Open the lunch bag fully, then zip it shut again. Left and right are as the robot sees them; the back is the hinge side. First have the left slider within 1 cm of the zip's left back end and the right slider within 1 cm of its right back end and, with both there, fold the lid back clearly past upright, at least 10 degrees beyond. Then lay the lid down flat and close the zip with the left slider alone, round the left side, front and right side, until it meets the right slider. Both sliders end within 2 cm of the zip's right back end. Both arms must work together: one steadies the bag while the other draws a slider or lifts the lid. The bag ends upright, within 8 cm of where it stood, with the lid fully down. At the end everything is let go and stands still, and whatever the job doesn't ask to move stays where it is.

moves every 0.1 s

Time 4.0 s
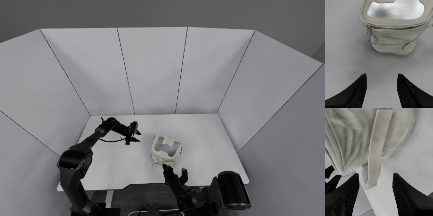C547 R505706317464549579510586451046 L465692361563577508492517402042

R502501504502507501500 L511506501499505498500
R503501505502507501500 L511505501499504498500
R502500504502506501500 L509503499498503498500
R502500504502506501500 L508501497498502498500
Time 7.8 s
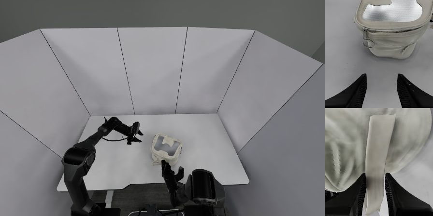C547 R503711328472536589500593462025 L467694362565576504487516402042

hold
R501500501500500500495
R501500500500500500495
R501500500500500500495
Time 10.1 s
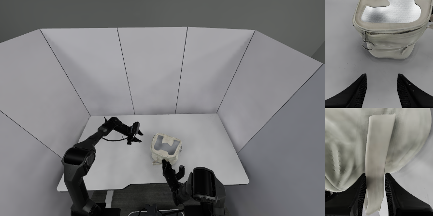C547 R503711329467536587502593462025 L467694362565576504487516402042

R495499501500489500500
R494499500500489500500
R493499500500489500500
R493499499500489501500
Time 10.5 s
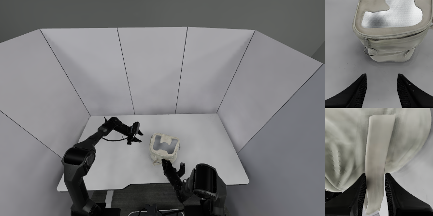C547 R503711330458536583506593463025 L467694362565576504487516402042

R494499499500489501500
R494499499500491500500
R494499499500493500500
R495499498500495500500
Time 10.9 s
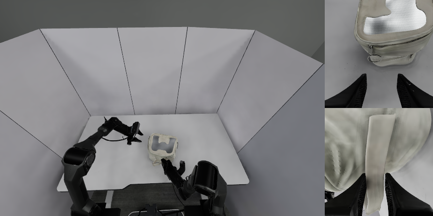C547 R502711330451536579509593463025 L467694362565576504487516402042

R496499498
R497499498
R498499499
R498499499
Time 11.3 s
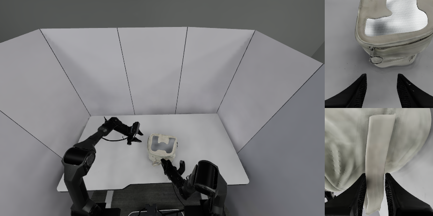C547 R502711330450536579510593463025 L467694362565576504487516402042

R498499499
R498499499
R498499499
R498499499
R498499499
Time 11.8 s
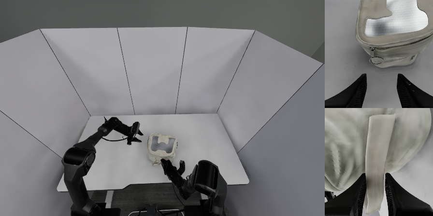C547 R502711330450536578510593463025 L467694362565576504487516402042

hold
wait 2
L503502501
L506504502500499500500
L512508503500498500495
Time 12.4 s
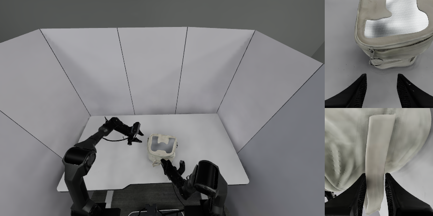C547 R502711330450537578510592463025 L469695361566575503486515402041

L515511505501498500495
L512510507
L510510507501497500500
L508509507501497500500
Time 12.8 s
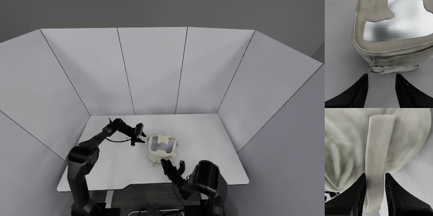C547 R502711330450537578510592463025 L473698362566575503487515402038

L508508506
L506506506
L505505505
L505505505
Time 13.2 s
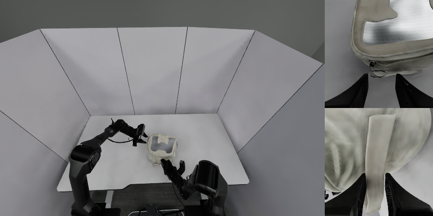C547 R502711330450537578510592463025 L475701362566575503487515402038

L505506505
L504505505
L503504504
L503504504
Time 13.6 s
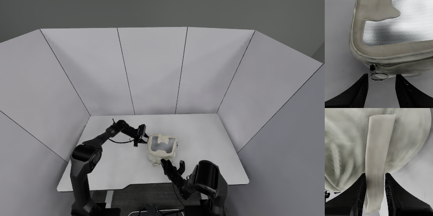C547 R502711330450537578510592463025 L476702363566575503488515402038

L503503504
L502502503
L502501502
L502501502
L502500502
L502500502
L502501502
L502500502
L502500502
L502500502
L502500502
L502500502
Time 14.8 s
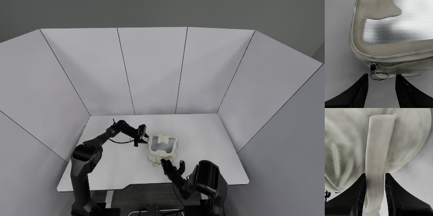C547 R502711330450537578510592463025 L476703363565576504488515402038

L502500502
hold
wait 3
L501501501
L501501501500501500500
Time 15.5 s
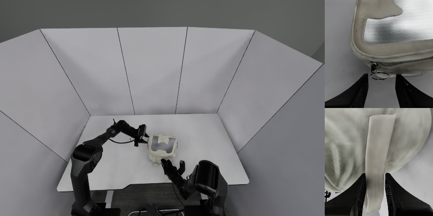C547 R502711330450537578510592463025 L477703364565576505489516402038

L502501501
L502501501500503500500
L502501501500504500500
L502501500500504500500
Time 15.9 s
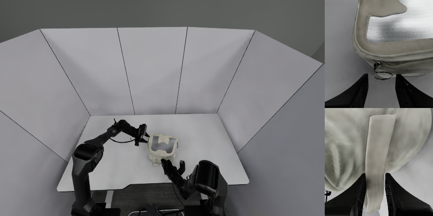C547 R502711330450537578510592463025 L477703365565575505488517402038

L501501498499503500495
L500500497499503501493
L500500496499502501495
L499500496499502500495
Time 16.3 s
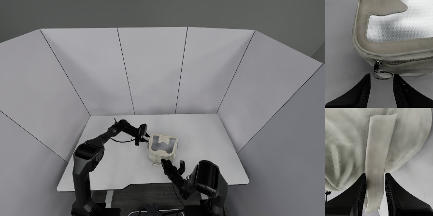C547 R502711330450537578510592463025 L478703366566575504487517402031

L499500496
L499500496
L498500496
L498500496
L499500496
L499500496
L498500496
L498500496
L499500496
L499500496
L498500496499502501494
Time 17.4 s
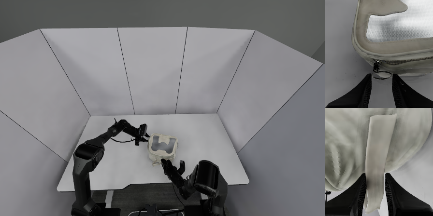C547 R502711330450537578510592463025 L478703366566575504487517402029

L499500496499502501494
L499500496499502501495
L499500496499502501505
L499500496
L499500496499502501490
L499500496
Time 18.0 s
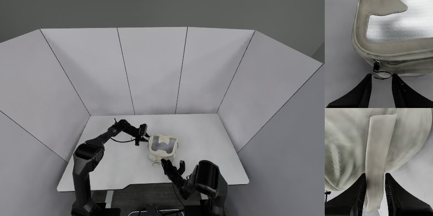C547 R502711330450537578510592463025 L478703366566575504486517402028

L499500496
L499500497
L499500497
L499501497
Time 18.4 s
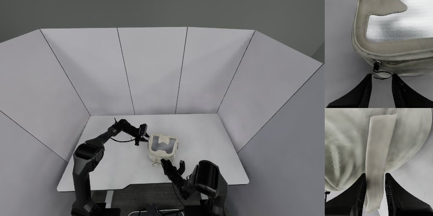C547 R502711330450537578510592463025 L478703365565576503486517402028

L499501497
L499501497
L499501497
L499501497
L499501498
L499501498
L500501498
L499501498
L499500498
L499501498
L500501498
L499501498
L499501498
L499501498
L499501498
L499501498
L500501498
L499500499500501501490
L499500499502501502490
L499499501505502506490
L498498503508503509490
L499497504511503511490
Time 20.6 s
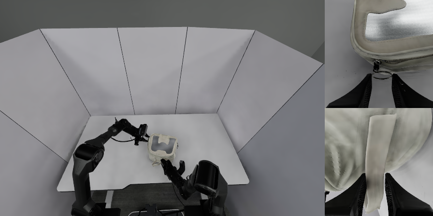C547 R502711330450537578510592463025 L476703366560579505483519403028

L499497505513504512490
L500496506514504512490
L501496506515503512490
L502496506515502511490
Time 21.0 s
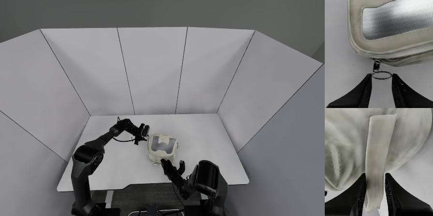C547 R502711330450537578510592463025 L475702367549586514475529407028

L502496506516501511490
L503496507515501509490
L505496507514502508490
L507497509513504505490
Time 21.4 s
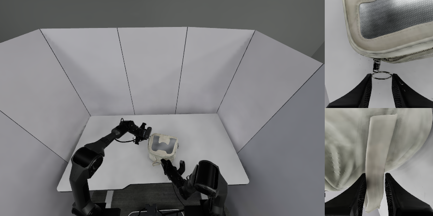C547 R502711330450537578510592463025 L475701369539589525470538413028

L510498510512505503490
L512499511511507501490
L513499512510508501490
L514499514509508501490
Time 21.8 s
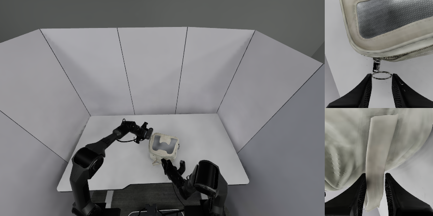C547 R502711330451537579509592462025 L477700371539587529462544419028

L515500515509507502490
R498500499 L515500515509507502490
L514500513508506503490
R498500499 L512501512507505502490
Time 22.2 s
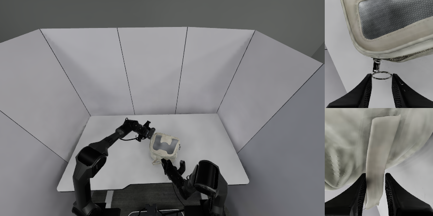C547 R502711330451537579509592462025 L480699375538587532455548424028

L512501510506504502490
L512502509505504501490
L512502509505504501490
L511502507504504501490
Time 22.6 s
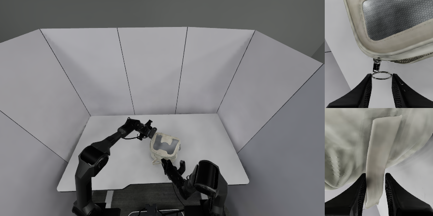C547 R502711330451537579509592462025 L482699377538586534452550428028

L510503506504504501490
L508503504503503501490
L506503503502502501490
L505504502
